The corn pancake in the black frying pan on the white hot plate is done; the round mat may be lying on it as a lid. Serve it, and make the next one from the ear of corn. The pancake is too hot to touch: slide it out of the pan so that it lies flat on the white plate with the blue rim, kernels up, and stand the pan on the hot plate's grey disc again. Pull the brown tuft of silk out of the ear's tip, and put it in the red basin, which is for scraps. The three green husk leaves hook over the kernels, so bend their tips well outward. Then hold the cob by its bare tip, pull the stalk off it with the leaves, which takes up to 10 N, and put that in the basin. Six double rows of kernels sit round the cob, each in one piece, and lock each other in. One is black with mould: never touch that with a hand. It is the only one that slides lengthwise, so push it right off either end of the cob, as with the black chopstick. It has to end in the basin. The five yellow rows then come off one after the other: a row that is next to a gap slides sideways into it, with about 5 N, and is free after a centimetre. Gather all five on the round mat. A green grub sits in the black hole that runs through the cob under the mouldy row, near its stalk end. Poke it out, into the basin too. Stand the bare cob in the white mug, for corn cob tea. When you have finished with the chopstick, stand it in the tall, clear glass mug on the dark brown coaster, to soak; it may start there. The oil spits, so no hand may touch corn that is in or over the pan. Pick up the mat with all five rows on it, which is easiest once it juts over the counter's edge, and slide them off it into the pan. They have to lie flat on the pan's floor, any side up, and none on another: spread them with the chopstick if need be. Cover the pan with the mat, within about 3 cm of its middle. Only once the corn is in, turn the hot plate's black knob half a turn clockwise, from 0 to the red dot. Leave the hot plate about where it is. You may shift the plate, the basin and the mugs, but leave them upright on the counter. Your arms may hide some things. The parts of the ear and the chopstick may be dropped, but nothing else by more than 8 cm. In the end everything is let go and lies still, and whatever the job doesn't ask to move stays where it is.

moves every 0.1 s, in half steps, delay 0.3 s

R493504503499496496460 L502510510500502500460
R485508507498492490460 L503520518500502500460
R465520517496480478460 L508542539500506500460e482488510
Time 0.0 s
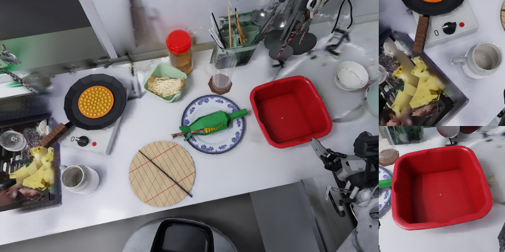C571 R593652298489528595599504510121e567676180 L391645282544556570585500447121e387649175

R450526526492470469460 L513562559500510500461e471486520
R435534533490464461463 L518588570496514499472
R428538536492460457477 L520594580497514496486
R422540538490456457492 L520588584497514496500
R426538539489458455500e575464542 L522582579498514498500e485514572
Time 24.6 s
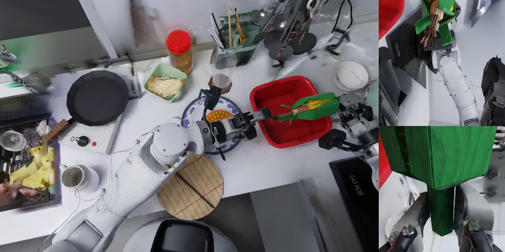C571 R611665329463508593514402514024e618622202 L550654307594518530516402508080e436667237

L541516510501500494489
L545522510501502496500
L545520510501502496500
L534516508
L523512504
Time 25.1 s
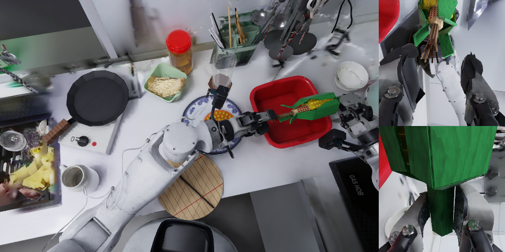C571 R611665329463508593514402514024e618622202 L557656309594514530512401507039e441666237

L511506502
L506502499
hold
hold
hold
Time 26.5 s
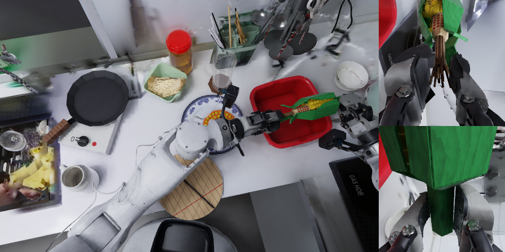C571 R611665329463508593514402514024e618622202 L563659311595511530510401507016e445665239

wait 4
L487500496
L476498492
L463498489
L455498486
L446504484
L442508483
L455534488
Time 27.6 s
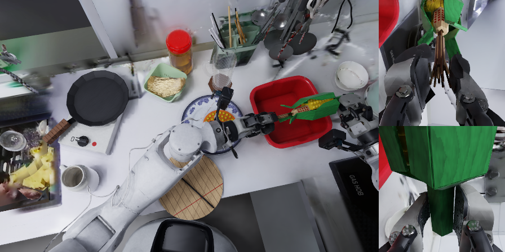C571 R611665329463508593514402514024e618622202 L558659309595512530510401506016e441666237

L472554493
L494566499
L507568505497500505490
L534550518494502511490
L555526532494502513490
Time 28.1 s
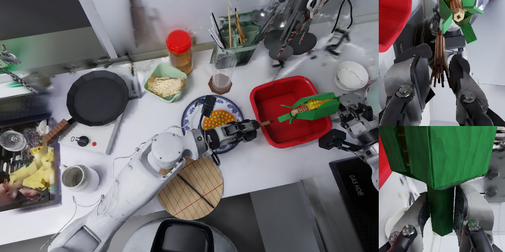C571 R611665329463508593514402514024e618622202 L548666306595511530509401506016e434669233

L574506545495500517490
L581508551494500522490
L579502548496502519490
L568502544497500517490
L547502530498500513490
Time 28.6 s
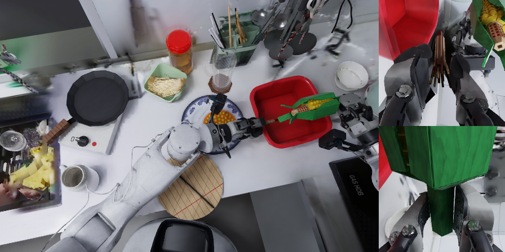C571 R611665329463508593514402514024e618622202 L559677313593524529522403511016e442665240

L530500517497500507490
L514500509
L507498503
L502496502
L502496502
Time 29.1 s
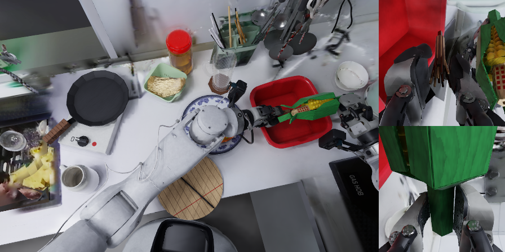C571 R611665329463508593514402514024e618622202 L571678321589535528532406514016e456654250

L502496500
L502496500
L502496500
L502496500
L502496500
L502496500
L502496500
L502496500
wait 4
L500500500500500500515
L500500500500500500515
L500500500500500500512
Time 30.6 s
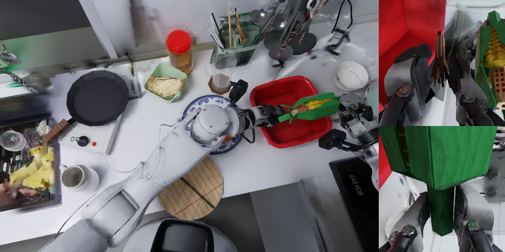C571 R611665329463508593514402514024e618622202 L571678321589535528532406514016e456653250

hold
hold
hold
hold
hold
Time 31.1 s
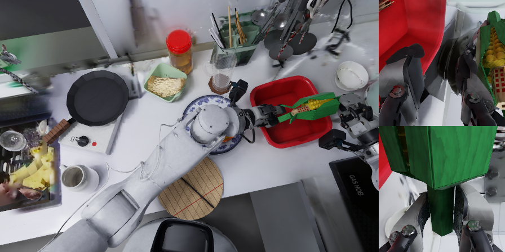C571 R611665329463508593514402514024e618622202 L571678321589535528532406514029e456654250

hold
L489496494
L477492488502500498500
L451488479505500493500
L434484466505502493500
L441470460504502489500
L456456460507500484500
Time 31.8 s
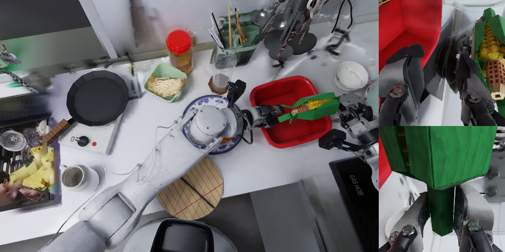C571 R611665329463508593514402514024e618622202 L568675320590533529530406513029e453656248

L479440463509500482500
L492432467508500480500
L510444480507500484500
L517470491504500489500
L522490500
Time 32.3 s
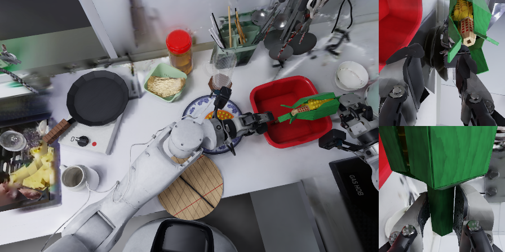C571 R611665329463508593514402514024e618622202 L558664311593520530518402507029e442665240

L523506504
L515506503
L506504499
L502504500
L502504500
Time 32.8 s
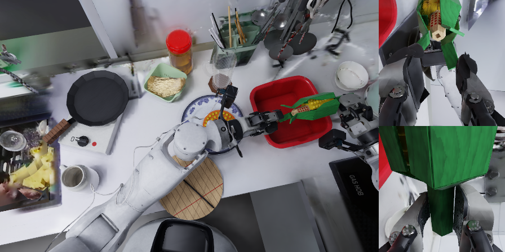C571 R611665329463508593514402514024e618622202 L562658310595512530511401505029e444665239

L502504500
L502504500
L500506500
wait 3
L513504502500500502471
L525506505500500502471
L538506507500498500483
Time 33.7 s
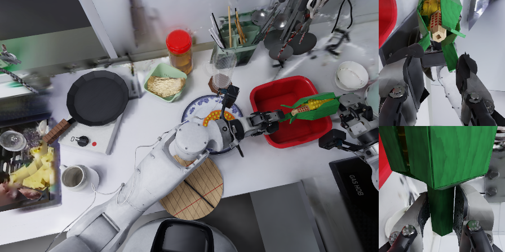C571 R611665329463508593514402514024e618622202 L563658310595512530511401505029e445664239

L543512510
L532536506
L519558504
L511572504e502494510
L511568502e502492512
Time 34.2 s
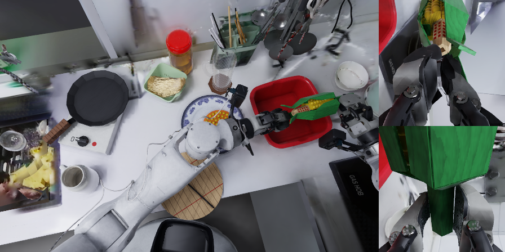C571 R611665329463508593514402514024e618622202 L570661312594512531511401505000e450662241

L505540503
L500516502
L496464499
L491434496
L489422504
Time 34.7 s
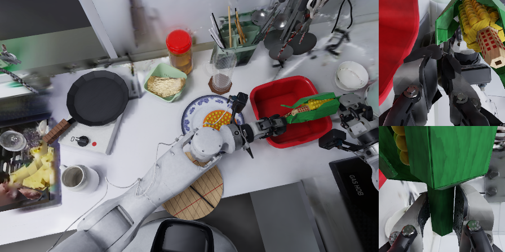C571 R611665329463508593514402514024e618622202 L573674312594513531512401505000e452661243

L489432514e486492521
L493444540e497476537
L501454559
L502466561
L502470555
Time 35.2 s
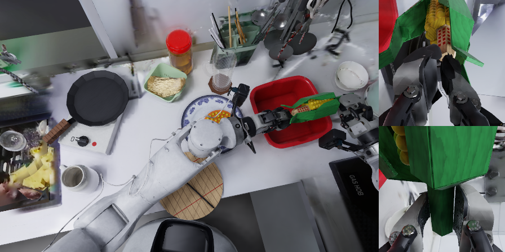C571 R611665329463508593514402514024e618622202 L571660314594513531512401506000e450660245

L502486522
L500500492
L497520454
L495534432e468540463
L503528430e475532466
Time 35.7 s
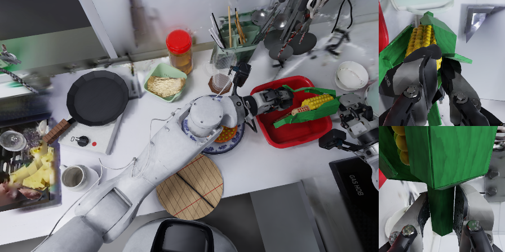C571 R611665329463508593514402514024e618622202 L571654324594513531512401505000e452654252

L513512438
L527484442
L542470443
L541466449
L531472461
